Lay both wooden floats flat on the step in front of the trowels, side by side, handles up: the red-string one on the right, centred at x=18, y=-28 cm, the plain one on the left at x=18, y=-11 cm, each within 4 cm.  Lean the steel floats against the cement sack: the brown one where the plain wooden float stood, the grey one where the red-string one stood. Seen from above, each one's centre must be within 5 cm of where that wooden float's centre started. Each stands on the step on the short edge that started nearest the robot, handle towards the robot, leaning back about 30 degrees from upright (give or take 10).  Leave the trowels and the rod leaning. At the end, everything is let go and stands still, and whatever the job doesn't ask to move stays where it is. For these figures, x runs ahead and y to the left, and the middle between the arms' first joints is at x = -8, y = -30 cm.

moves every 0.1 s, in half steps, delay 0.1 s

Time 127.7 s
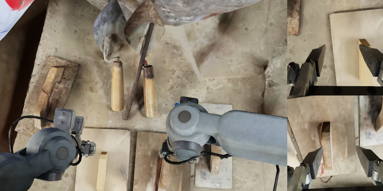C571 R523774297499600492599500484057e606669279 L454776310506597522599498484057e386660243

R552510529505496497500 L449500565502504500500
R532506515 L465500545
R531506518502498498500 L465500545502502502500
R538510524504496499500 L464500551502506500500e495476532
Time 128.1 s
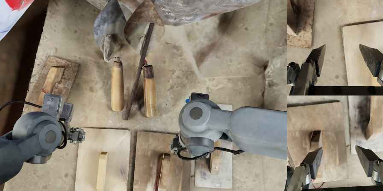C571 R529775300500600494599500486057e610665279 L447776318507597522598498481057e385657247

R552514529 L451500564e494472538
R535508517 L463500543
R533506517503498497500 L466500540502504500500
R538508522504496499500 L464502547502506498500
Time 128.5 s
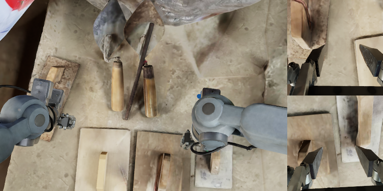C571 R536777305500600496599499488057e614663278 L441777327508597523597497478057e385654252

R551512525504496499500 L445500564502504500500
R535508517 L465500543e501480531
R527506512 L470500538e501480533
R524506515502498500500 L472502537500504500500
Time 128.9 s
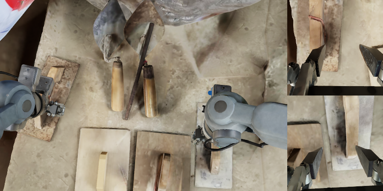C571 R544778309500600498599500490057e617661276 L433777337509597524597497475057e385652257

R533508517 L465500545
R525506511 L473500535502502500500
R519504510502498498500 L481500527e503486524
R512504509 L486500518e501482524
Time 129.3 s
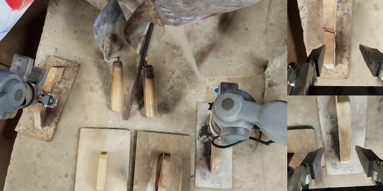C571 R549779311501600500600499490057e618660276 L428777344510596525596497474057e386651260

R510504506 L487500515
R509502504 L489500515500502500500
R509502504 L489500515
R509502504 L493500514
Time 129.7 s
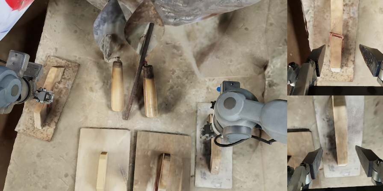C571 R550780312501600500600499490057e619660275 L426777346510596525596497473057e386649263

R509502504 L491500512e502484520
R510502506 L493500514e503480522
R505502505 L492498510
R505502503 L499498504
